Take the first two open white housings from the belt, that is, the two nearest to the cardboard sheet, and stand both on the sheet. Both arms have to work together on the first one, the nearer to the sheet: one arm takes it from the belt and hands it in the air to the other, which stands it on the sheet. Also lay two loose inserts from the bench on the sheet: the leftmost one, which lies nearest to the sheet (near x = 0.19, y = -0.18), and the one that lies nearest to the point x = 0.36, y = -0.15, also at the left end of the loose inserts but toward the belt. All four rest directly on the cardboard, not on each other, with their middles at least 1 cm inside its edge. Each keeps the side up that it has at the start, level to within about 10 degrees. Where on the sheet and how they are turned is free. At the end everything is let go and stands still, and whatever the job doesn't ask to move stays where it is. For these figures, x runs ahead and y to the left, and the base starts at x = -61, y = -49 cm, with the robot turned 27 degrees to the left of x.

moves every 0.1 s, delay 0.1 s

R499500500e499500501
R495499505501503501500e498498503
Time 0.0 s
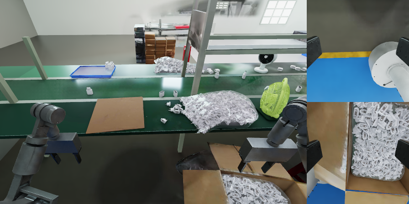C535 R604652337498600500600502498094e641627299 L394666356501600499600499501094e387638301 E500536

R489499507501506501500e496497506
R485499508500508501500e494496509
R481500509500510501500e492496510
R477501510501512501500e490495511
R475501510501513501500e489494512
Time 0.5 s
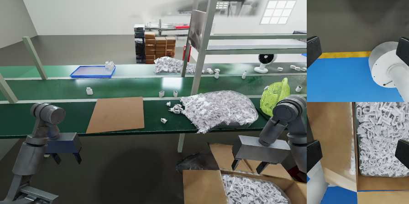C535 R596653339498600500598502479094e638626302 L394666356501600499600499501094e387638301 E500536

R473500510500514501500e488493514
R472500510500516501500e487492515
R472501510500516500500e487492515
R472501509500516500500e487491515
R473500508500515500500e488491514
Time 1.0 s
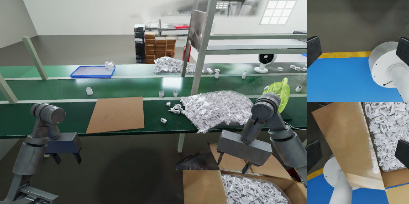C535 R580655343499600499585500448094e631623309 L394666356501600499600499501094e387638301 E500536

R475500507500515500500e488491513
R477501506501514500500e489492511
R479500506501513500500e490492510
R482500505501512500500e491492509
R486500505501509500500e493493508
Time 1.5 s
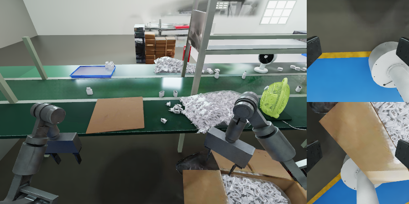C535 R570657344501600500569499428094e625620314 L394666356501600499600499501094e387638301 E500536

R490499504500506500500e495494506
R493498504500504500500e497496504
R496498503e499498502
R499498503
R499498503
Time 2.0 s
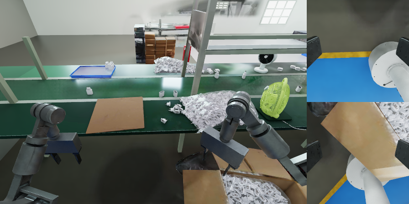C535 R568657345501600499565498424094e624618316 L394666356501600499600499501094e387638301 E500536

R499498503
R499498503
R499499502
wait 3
B505502500
B509504500
B513507500
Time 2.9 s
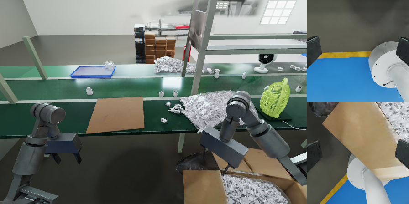C535 R567656346501600500565499424094e623618318 L394666357501600499600499501094e387638303 E500536

B516508500
B517509500
B517509500
B517509501
B516509500
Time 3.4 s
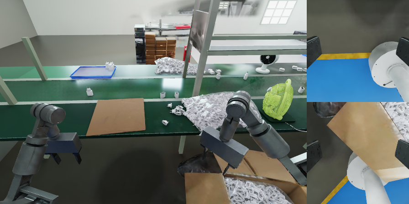C536 R569656347501600500566499425094e626618319 L396666356501600499600499502094e390638301 E500536

B516509500
B516509500
B517509500
B517509500
B517508500
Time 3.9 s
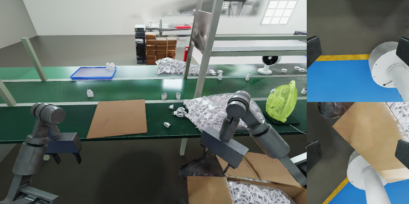C536 R571659346501600500566499425094e628620317 L398668355501600499600499501094e392641301 E500536

B517508500
B517508500
B516509500
B516509500
B516509500
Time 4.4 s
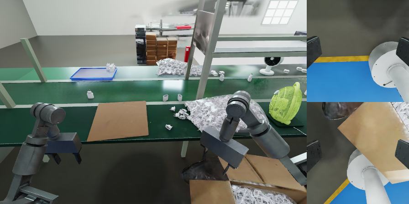C535 R566656344501600500564499423094e622617315 L394665357501600499600499499094e386638303 E500536

B517509500
B517509500
B517509500
B517509500
B516509500
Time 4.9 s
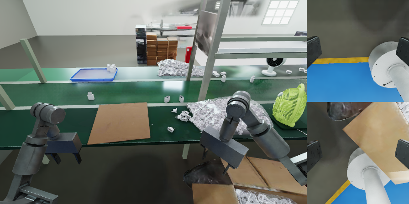C535 R566657341501600500566499425094e623619312 L393667350501600499600499501094e386639296 E500536

B516508500
B516508500
B517508500
B517509500
B517509500
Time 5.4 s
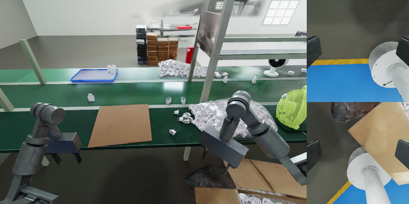C535 R573654347501600500566499425094e629616318 L400664356501600499600499501094e393636302 E500536

B517509500
B517509500
B516509500
B516509500
B516509500
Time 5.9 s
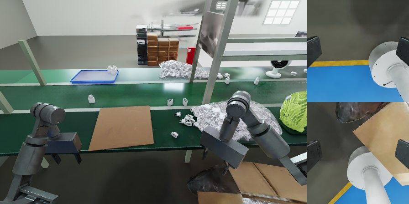C535 R568656344501600500565499424094e625618315 L396666354501600499600499501094e389638300 E500536

B517508500
B517508500
B517509500
B517509500
B517509500
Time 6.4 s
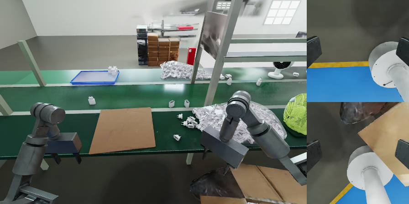C535 R569657348501600500566499425094e626619319 L396666357501600499600499501094e389639303 E500536

B517509500
B517509500
B516509500
B516509500
B516508500
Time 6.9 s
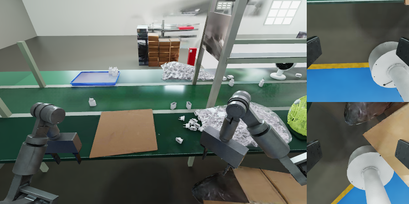C535 R565654343501600500566499425094e622615315 L392663353501600499600499501094e386636299 E500536

B517508500
B517508500
B517509500
B517509500
B516509500
